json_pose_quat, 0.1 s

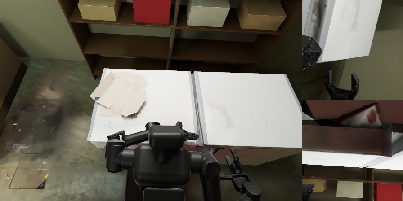R 180 -494 97, 96 15 -23, 22 8 97, 108. L 246 -268 122, 0 -98 -22, -96 -6 26, 0. Camera -159 48 1347, 49 3 -87, 7 -100 1
{"right": {"position": [0.180, -0.494, 0.097], "rotation": [0.413, 0.498, 0.607, 0.462], "gripper": 0.108}, "left": {"position": [0.246, -0.268, 0.122], "rotation": [0.499, 0.622, -0.470, 0.379], "gripper": 0.000}}

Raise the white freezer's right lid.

{"right": {"position": [0.182, -0.494, 0.093], "rotation": [0.420, 0.487, 0.610, 0.462]}, "left": {"position": [0.247, -0.268, 0.121], "rotation": [0.498, 0.623, -0.469, 0.379]}}
